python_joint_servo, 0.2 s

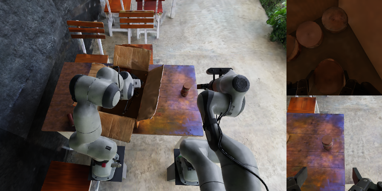R joints -5 -64 -5 -161 -1 126 -10, 356 -338 399, 50 -1 -87, 3 -100 3, 87. L joints -14 18 -5 -143 -17 172 36, 501 131 40, 19 -14 -97, -62 -78 -1, 58. Camera -188 20 1242, 49 2 -87, 5 -100 0
right.servo_j([-0.086, -1.114, -0.093, -2.810, -0.026, 2.202, -0.171])
right.gripper.move(0.087)
left.servo_j([-0.241, 0.306, -0.089, -2.496, -0.296, 3.008, 0.635])
left.gripper.move(0.058)

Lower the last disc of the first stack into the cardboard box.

left.servo_j([-0.267, 0.341, -0.088, -2.477, -0.302, 3.034, 0.598])
left.gripper.move(0.040)
